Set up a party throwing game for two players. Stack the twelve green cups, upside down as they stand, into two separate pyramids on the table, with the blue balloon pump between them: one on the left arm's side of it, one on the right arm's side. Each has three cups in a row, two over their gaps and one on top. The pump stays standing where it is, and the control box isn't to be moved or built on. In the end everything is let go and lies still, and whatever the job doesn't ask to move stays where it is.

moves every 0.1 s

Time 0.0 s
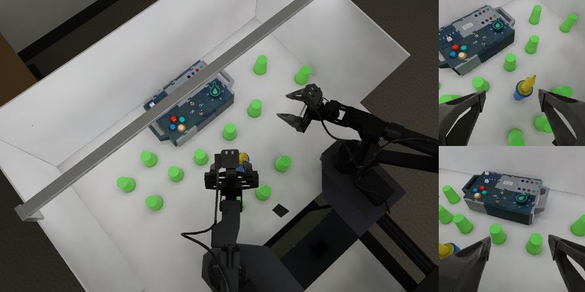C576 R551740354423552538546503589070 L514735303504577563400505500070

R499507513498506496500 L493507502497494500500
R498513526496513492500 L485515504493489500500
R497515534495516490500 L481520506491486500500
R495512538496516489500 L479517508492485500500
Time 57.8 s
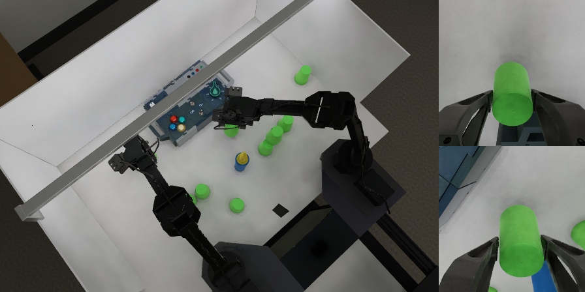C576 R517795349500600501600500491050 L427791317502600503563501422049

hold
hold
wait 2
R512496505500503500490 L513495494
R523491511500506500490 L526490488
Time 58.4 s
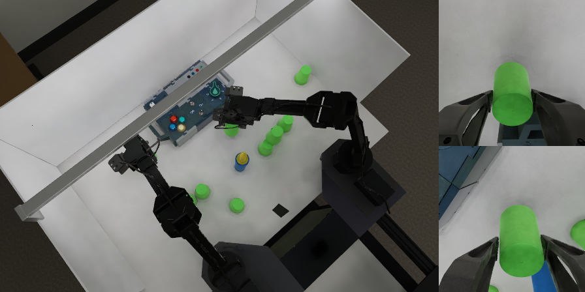C576 R519793350499600502599501490050 L428789317502600504563502423049

R527492513500507499490 L528491487
R532494513500508499490 L532493486
R535494512500508499490 L534494481
R539492513500508499490 L537493479
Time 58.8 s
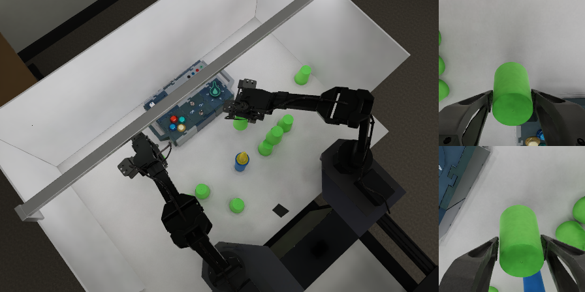C576 R528789354498600502598502480050 L439784312501600504563503422049

R529496509500506498490 L527497484
R530496507499506498490 L527498483
R535496506499507498490 L531497479497499499490
R540493507499508498490 L535494477
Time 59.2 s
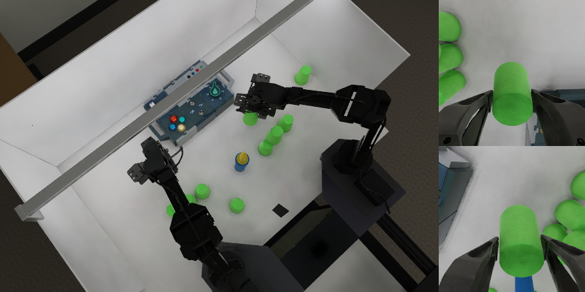C576 R538784357498600502596503472050 L448779307501600505564503423049

R531498506499506498490 L527499482
R531498502499506498490 L527500481
R537498499499507497490 L529500476
R541495501499509498490 L533497473
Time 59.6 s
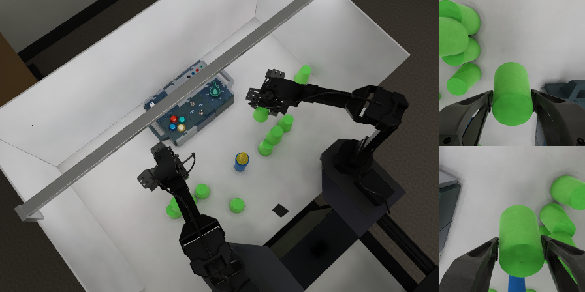C576 R548780359498600503593503464050 L458775301501600505564504423049

R531500500498506497490 L525502479497501498490
R532502496498506497490 L525503477497501498490
R537502491498507497490 L527503472497500498490
R542500490498509498490 L531501468497499499490
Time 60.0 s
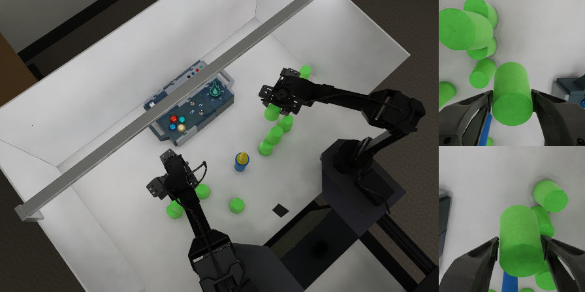C576 R559777358497600503590504456050 L466772294501600506563504423049

R531503492498506497490 L524504477497500499490
R526511487498506497490 L518511475496500498490
R523516482498506497490 L515517472496500498490
R521517481498505497490 L514518472496499498490
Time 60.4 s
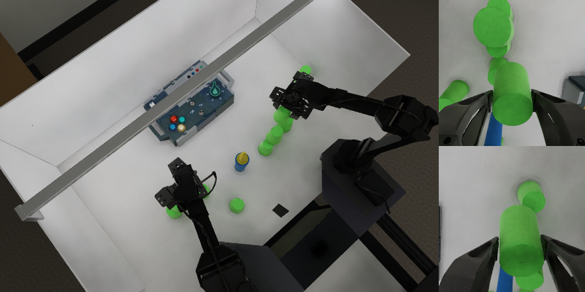C576 R567777354497600503585504448050 L472771287501600506563505422049

R518516483498504497490 L512517476496499498490
R514514486498502497490 L509516481496499498490
R508516489498500497490 L505518486496500498490
R504518491498499496490 L502520490496500498490
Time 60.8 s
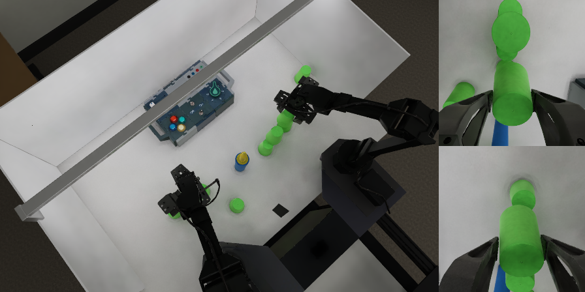C576 R569779352497600504583505445050 L474773283501600507563505423049

R503519492498500496490 L501521491495500498490
R503520492498500496490 L500522491495500498490
R504520492497499496490 L499523491495500498490
R504520492497499496490 L499523490495500498490
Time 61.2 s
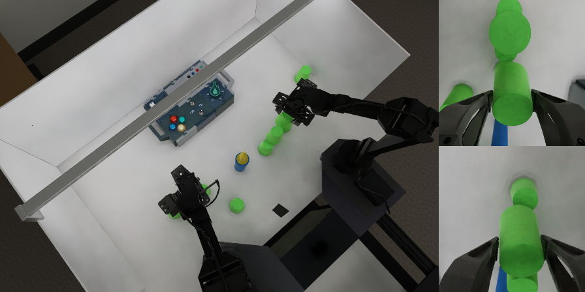C576 R568782351497600504582505444050 L474775283500600508563506423049

R504520492497499496490 L500523489494500498490
R505517493498499496490 L500520490494500498490
R506515493497499495490 L501517491495500498490
R506513493497499495490 L501515491495500498490
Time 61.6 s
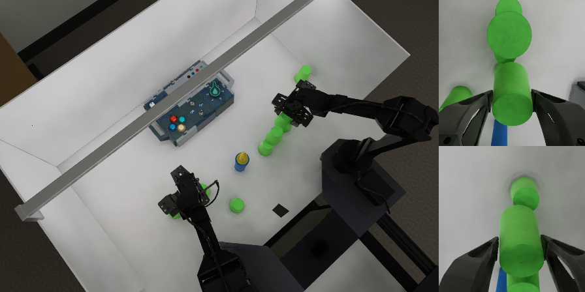C576 R568783351497600504582505443050 L473777283500600508563506423049

R506512494497499495490 L501515490495500498490
R505511494498499496490 L501515490495500498490
R505511494498499496490 L502515490495500498490
R505508495498498497490 L501510493496500498490
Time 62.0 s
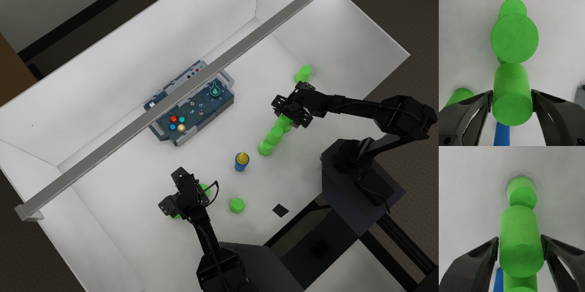C576 R569785350499600502583502444050 L473780282501600505563503423049

R504506497 L501506496
R503503498 L500503498
R501501499 L500502499
hold
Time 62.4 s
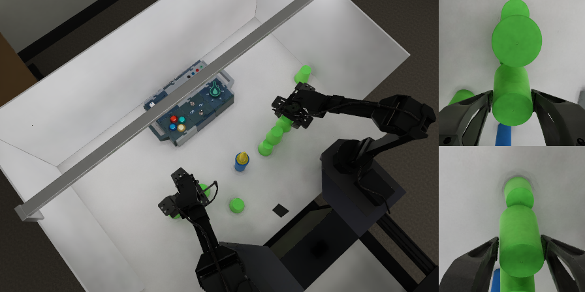C576 R570786349500600502583501444050 L473781281502600503563502422049

hold
hold
R500500500500500500514 L501500500500500500514
R501501500500500500512 L500500500500500500512
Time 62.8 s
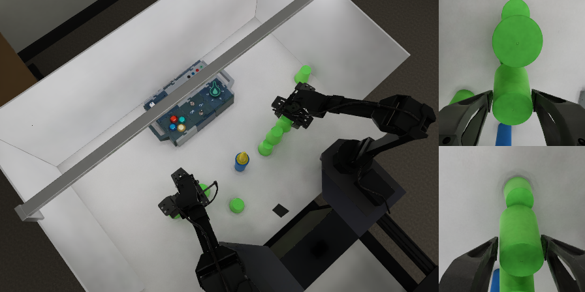C576 R570786349500600502583500444051 L473781281502600503563501422050

R500500500500501500509 L501500500500500500510
hold
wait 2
R500479501501501500509 L500482500500500500509
R500459502501501500509 L500464500500500500509
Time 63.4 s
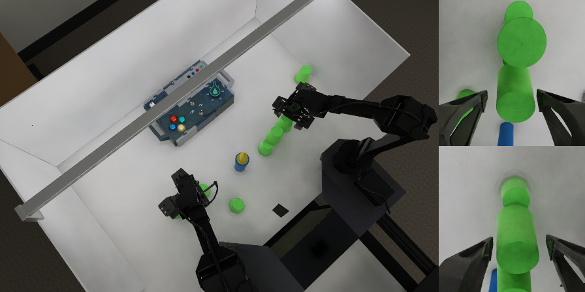C576 R571783348502600501583499444066 L474779280503600502563499422067

R504462517505504498506 L506464506501505501505
R509476531509506496500 L511473509502509501500
R514487540511508494500 L516482511502513501500
R509491531508507496500 L511487510502510501500
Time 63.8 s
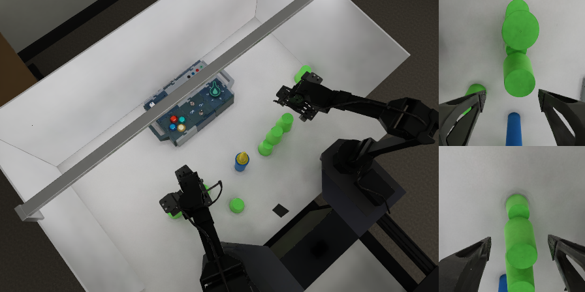C576 R574775357508599509579499439069 L478771281503600501556499417069

R510496531507507496500 L513494508502509501500
R512500536508507495500 L516498505502511501500
R516501543509509493500 L522501504502513501500
R511500532507507495500 L517502502502510500500
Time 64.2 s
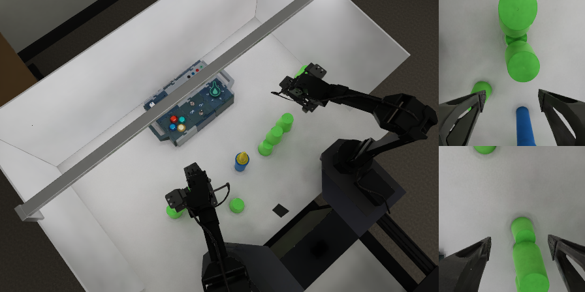C576 R579776367516597515574498432069 L483771283503600501545500411069

R510501532507507495500 L516503500502510500500
R512502536508507494500 L517505498501511500500
R515503543509508493500 L522507496501513500500
R511501532507506495500 L517505498501509500500
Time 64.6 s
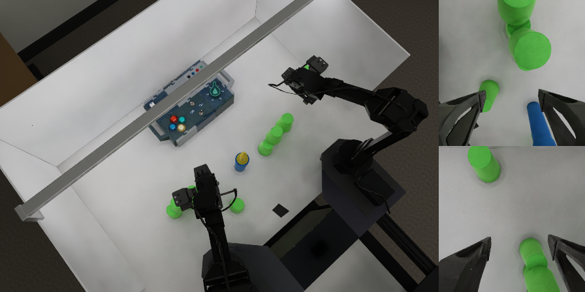C576 R584778377526594521568498427069 L489774282503600501533500406069

R512502532507506495500 L515505497502509500500
R513503536508508494500 L517507495502511500500
R516503543509509492500 L520509493501513500500
R512501533507506494500 L515506496501509500500
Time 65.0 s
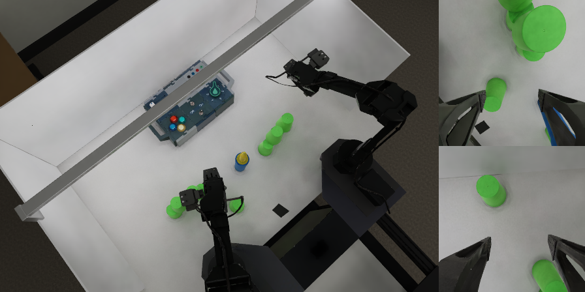C576 R588780387535590525561498421069 L495777280503600501522500402069

R512501532507506494500 L514507495501509500500
R514504536507507493500 L515509494501511500500
R517505541508509491500 L518511492501513500500
R514502531506507494500 L514508495501509500500
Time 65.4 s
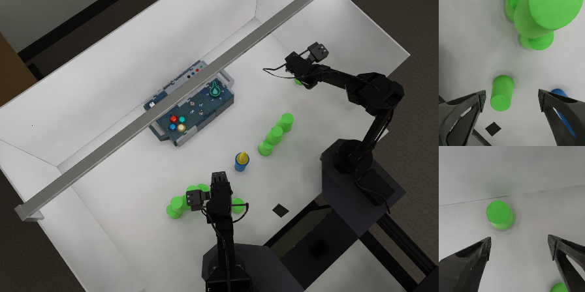C576 R593783397545585527554498416069 L500780278504600501510500400069

R512503528505506494500 L511510496501509500500
R511505528506506494500 L510512496501510500500
R511506527506506494500 L510513495501510500500
R510504524505505495500 L509512495500508500500
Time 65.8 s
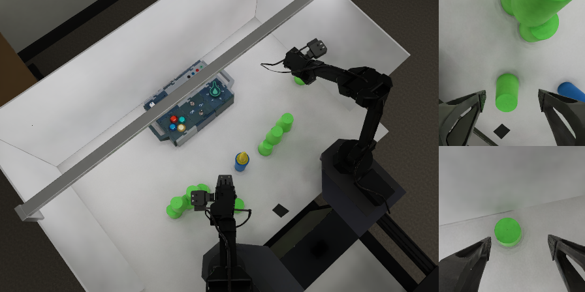C576 R596786404552581528549498413069 L503783277504600501500501400069

R508502520504504496500 L507509497500506500500
R505501515504503497500 L505509498500505500500
R504502511504503498500 L503510499500504500500
R503502509503502499500 L502510500500503500500
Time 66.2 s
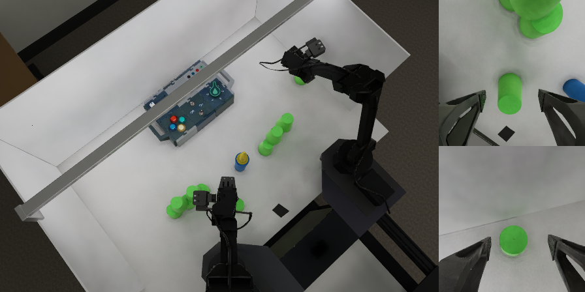C576 R598790407557577528546497411069 L505787276504600501494501400069

R502502508503502499500 L502509500500503500500
R502501508503502499500 L502509500500503500500
R502501508503502499500 L502508500500503500500
R502500508503501500500 L502507499
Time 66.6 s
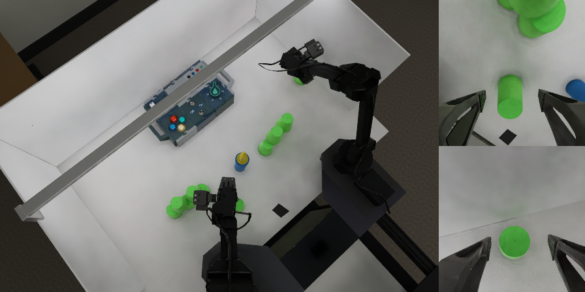C576 R598792408559576527545497411069 L505790276504600501492501400069

R501497507503501500500 L502505500
R501495506 L502503500
R501493506 L502502499
R501493506 L502501499
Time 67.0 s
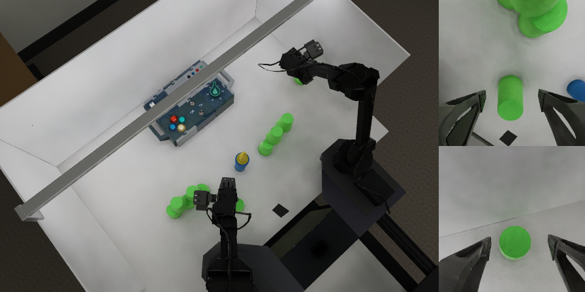C576 R598793408559576527545497411069 L505790276504600501492501400069

R501493506 L502501500
R501494505 L502501500
R501495503
R501496503
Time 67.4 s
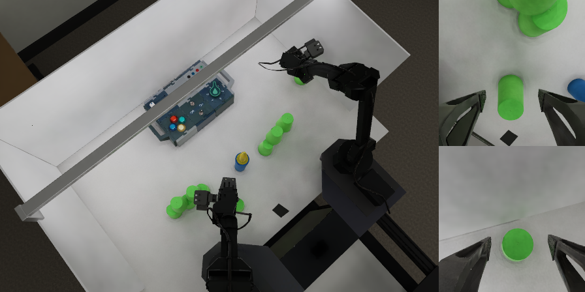C576 R598792409559575528544498410069 L506790276504600501491501400069

R499496502
R500496501
R499497501
hold
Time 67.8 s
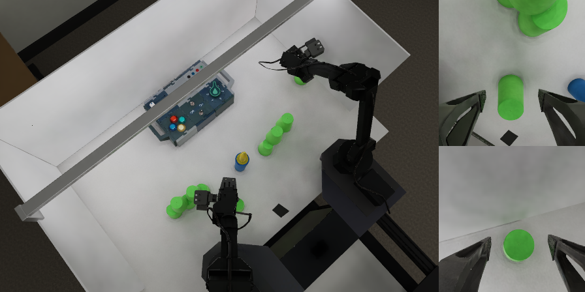C576 R598792410559575528544499410069 L506791276504600501491501400069

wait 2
R500510499 L512508499
R500519499 L525517498
R501524498 L529519498
R503532496 L524523497
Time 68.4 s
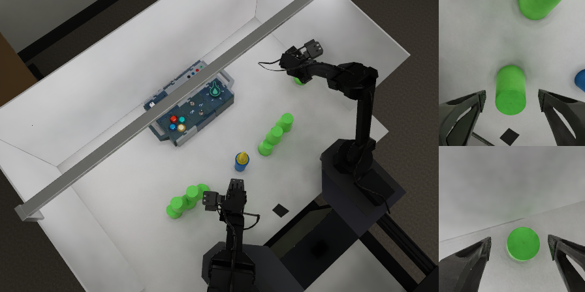C576 R598795411558576530544502410069 L513796275504600501490501401069

R504536495 L519527498
R504532495497500498500 L510522500
R505524494497500498500 L505515499
R504515495 L500507500
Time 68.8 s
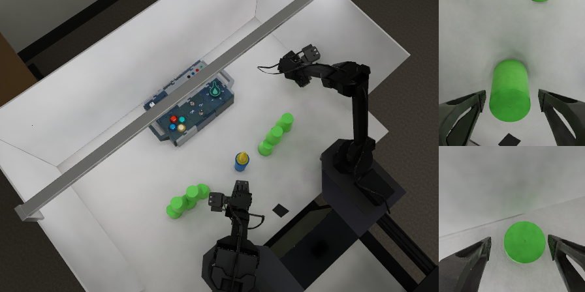C576 R598803410558576530544502410069 L517803275504600501489501401069

R504510496 L500503499
R504509495
R504508496
R503506496
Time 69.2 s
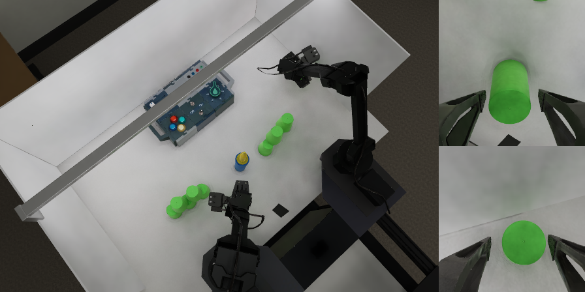C576 R598804410559576529544500410069 L517803275504600501490501401069

R502504497499500499460 L499500499500499501460
R502503497499500500460 L499500499500500501460
R501501498500500500460 L500500500500500500460
R500501499500500500460 L500500500500500500460
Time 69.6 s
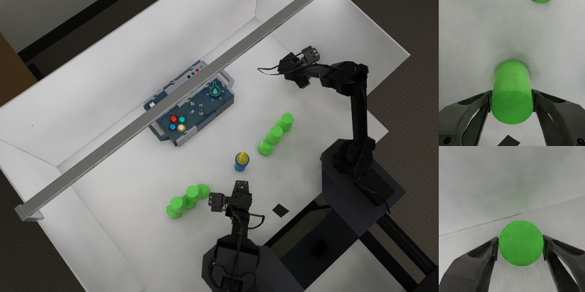C576 R598805410559575529544500410051 L517803275503600501490502400050

R500500499500500500460 L500500500500500500460
R500501499500500500460 L500500500500500500460
R500488500 L499481500
R500474500 L498463501
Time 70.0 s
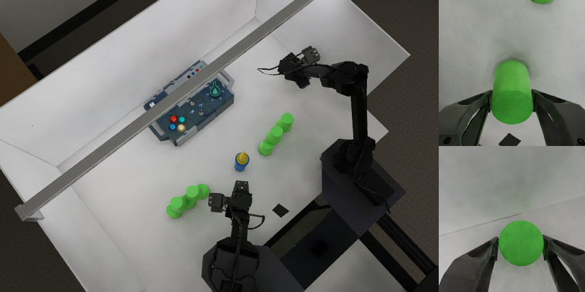C576 R599804409559575528544499410051 L517800274503600500490500400050

R498462500 L496447501501496500490
R497455501501499501490 L495440503501493499490
R494456493501498501490 L487440501502489499490
R490458486501497501490 L480441499502487500490
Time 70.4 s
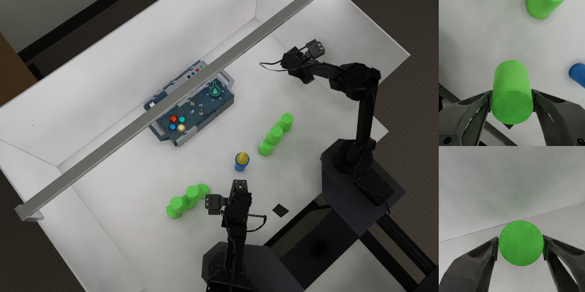C576 R599791408559575528544499410051 L514781272504600500498500400050

R491472489501497501490 L484461501501491500490
R491485495501497501490 L492480504501495500490
R495493499 L497492506
R496494500 L499494507
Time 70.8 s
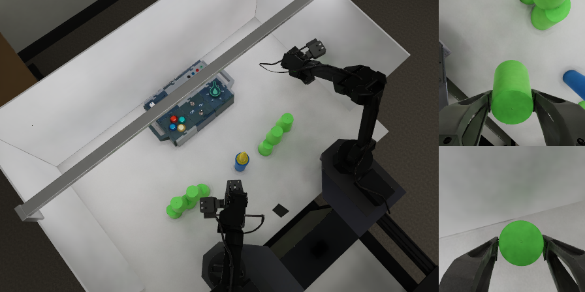C576 R598787406559576529545499411050 L511775271503600500504499400050

R496494500 L499495507
R495493501 L499495507
R496495501 L499496505
R497497501 L499498504
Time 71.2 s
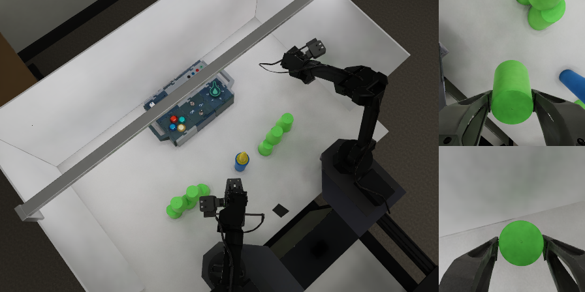C576 R597786406558576530546499411050 L511774272504600501504501400050

R498498501 L499499502
hold
hold
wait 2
R490492492500499500490 L495493499500499500490
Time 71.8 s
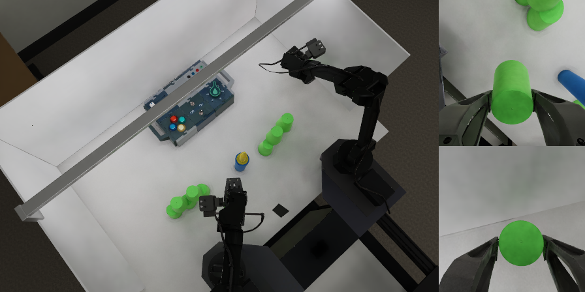C576 R597785405558576530546499411050 L510774273503600501505501400050

R481484482500498500490 L491485498500497500490
R481486483 L492486499501497500490
R482486480500497500490 L488486499501497500490
R484485475500498500490 L483485498500497500490
